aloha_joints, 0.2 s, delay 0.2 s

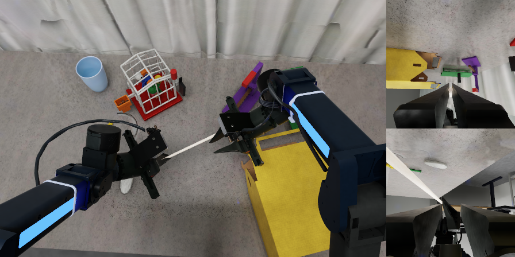R joints 11 134 104 -72 -53 -106, 377 -43 203, -28 77 -57, -94 -35 -1, 26. L joints -11 101 45 5 35 39, 353 79 172, 35 -67 -66, 89 46 1, 4. Camera 138 -3 873, 39 2 -92, 2 -100 -2
[-0.193, 1.756, 0.777, 0.088, 0.616, 0.686, 0.05, 0.192, 2.335, 1.818, -1.252, -0.927, -1.850, 0.31]

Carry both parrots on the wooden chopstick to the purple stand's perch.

[-0.236, 1.764, 0.798, 0.044, 0.659, 0.736, 0.00, 0.192, 2.335, 1.818, -1.252, -0.927, -1.850, 0.30]
